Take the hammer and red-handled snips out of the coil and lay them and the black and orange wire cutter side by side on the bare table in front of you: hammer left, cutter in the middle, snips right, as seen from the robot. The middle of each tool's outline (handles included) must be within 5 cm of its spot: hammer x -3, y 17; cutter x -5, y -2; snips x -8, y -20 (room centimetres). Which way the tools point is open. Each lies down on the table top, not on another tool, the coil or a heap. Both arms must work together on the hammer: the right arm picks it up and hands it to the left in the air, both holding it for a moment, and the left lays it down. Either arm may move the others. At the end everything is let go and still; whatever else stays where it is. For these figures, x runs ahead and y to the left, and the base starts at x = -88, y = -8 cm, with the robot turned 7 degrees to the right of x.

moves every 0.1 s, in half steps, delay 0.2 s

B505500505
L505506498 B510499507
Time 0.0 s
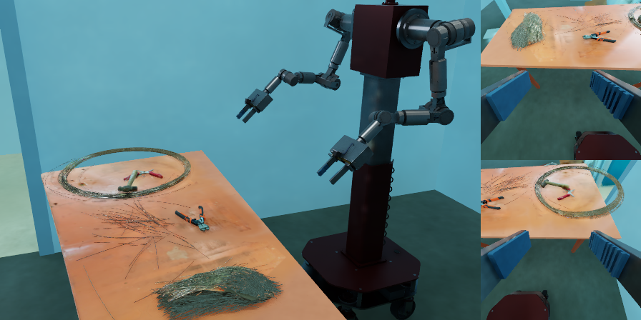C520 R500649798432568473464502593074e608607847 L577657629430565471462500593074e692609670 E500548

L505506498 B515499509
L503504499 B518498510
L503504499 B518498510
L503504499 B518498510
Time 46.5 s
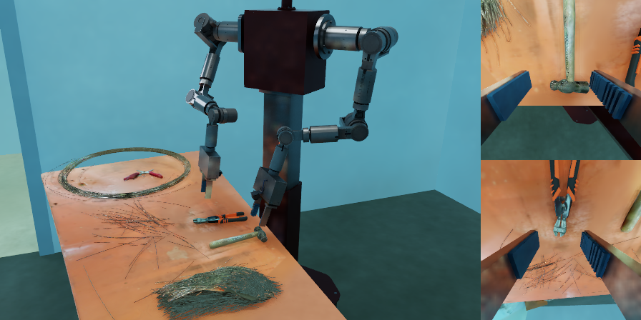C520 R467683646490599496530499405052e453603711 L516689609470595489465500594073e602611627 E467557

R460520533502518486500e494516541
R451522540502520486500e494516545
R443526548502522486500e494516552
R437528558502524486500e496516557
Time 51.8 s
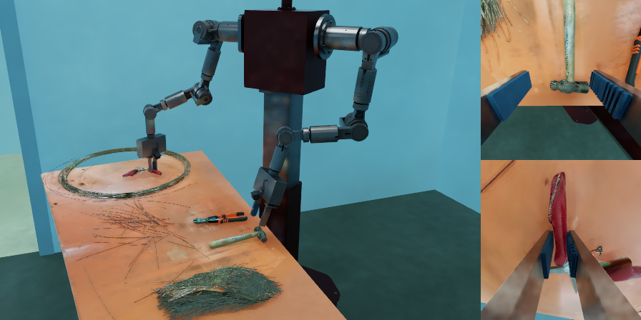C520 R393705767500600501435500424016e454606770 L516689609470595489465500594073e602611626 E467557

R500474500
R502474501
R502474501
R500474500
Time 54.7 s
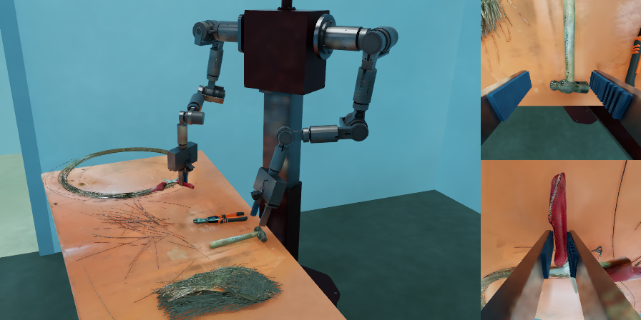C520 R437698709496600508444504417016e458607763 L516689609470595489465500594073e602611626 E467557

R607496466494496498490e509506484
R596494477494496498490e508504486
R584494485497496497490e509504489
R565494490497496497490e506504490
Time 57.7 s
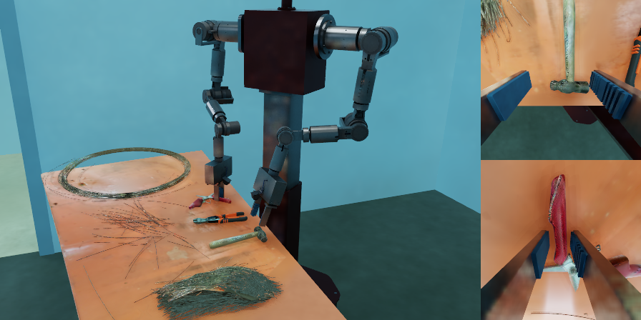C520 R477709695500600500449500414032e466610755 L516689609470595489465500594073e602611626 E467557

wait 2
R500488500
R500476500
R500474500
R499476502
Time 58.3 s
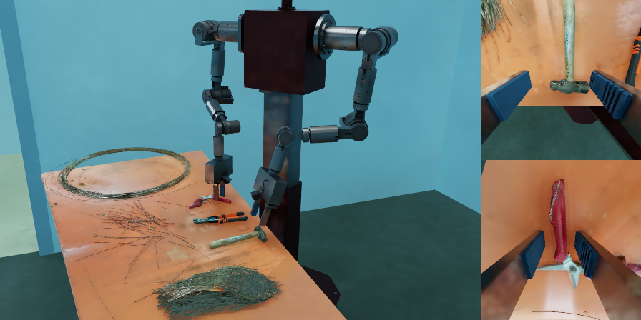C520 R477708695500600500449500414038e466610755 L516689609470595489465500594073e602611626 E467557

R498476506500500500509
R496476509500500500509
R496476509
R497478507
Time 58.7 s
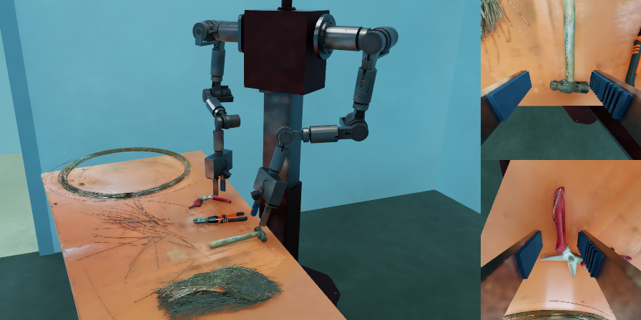C520 R477702695500600500449500414044e465609757 L516689609470595489465500594073e602611626 E467557

R495480511500500500509
R494480515500500500509
R494478515
R495480511
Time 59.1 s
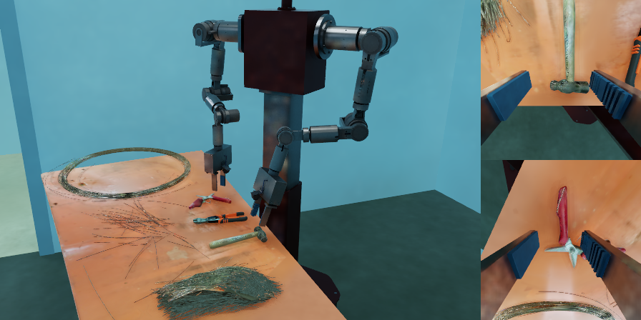C520 R477697697500600500449500414053e465608760 L516689609470595489465500594073e602611626 E467557

R495482513500500500510
R494480515500500500510
R496480516
R495482513
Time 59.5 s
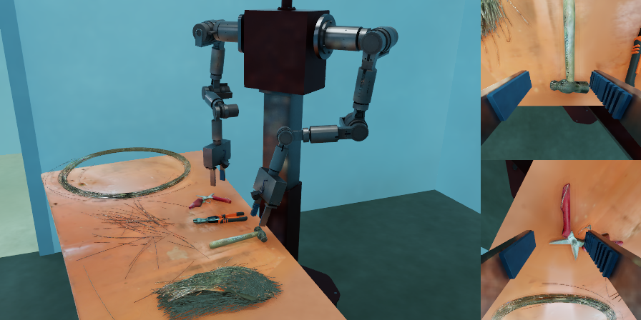C520 R476692700500600499449500414062e464607764 L516689609470595489465500594073e602611626 E467557

R494482515500500500509
R493480517500500500509
R493480517
R495482513
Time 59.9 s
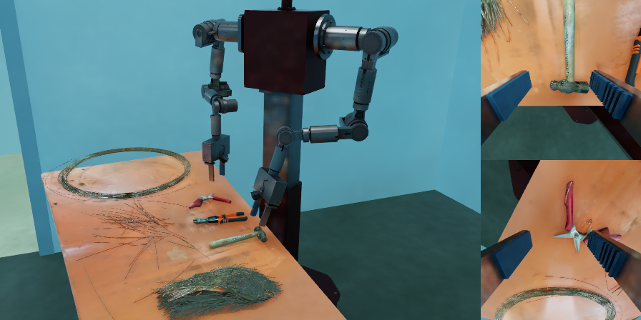C520 R474687704500600499449500414072e463606767 L516689609470595489465500594073e602611626 E467557

R497492507
hold
hold
hold
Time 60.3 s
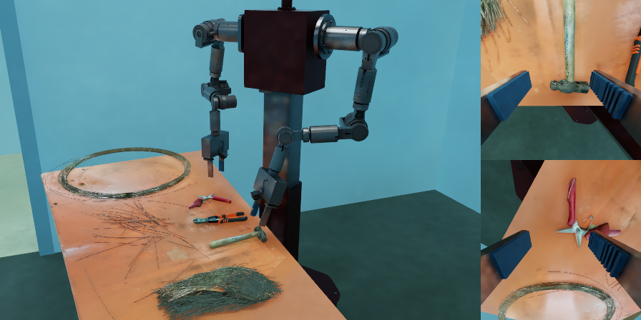C520 R473684706500600500449500414073e462605770 L516689609470595489465500594073e602611626 E467557

hold
hold
hold
hold
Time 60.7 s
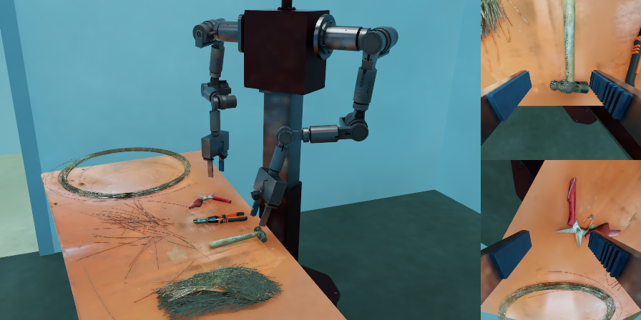C520 R473684706500600500449500414073e462605770 L516689609470595489465500594073e602611626 E467557

hold
hold
hold
hold
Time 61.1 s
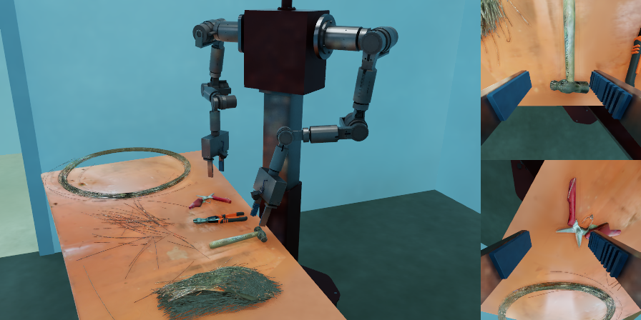C520 R473684706500600500449500414073e462605770 L516689609470595489465500594073e602611626 E467557

hold
hold
hold
hold
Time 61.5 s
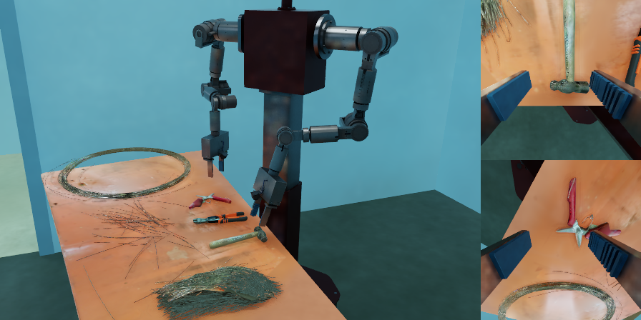C520 R473684706500600500449500414073e462605770 L516689609470595489465500594073e602611626 E467557

done
